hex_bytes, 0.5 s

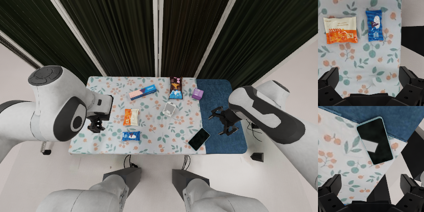R 317 666 170, -36 91 -21, 40 -5 -92, 85. L -245 556 173, 1 100 0, -4 0 -100, 85. Camera 855, 1 92 40, 100 -1 0

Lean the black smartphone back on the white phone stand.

A14839ABD6BD52050E000800800800800800800003
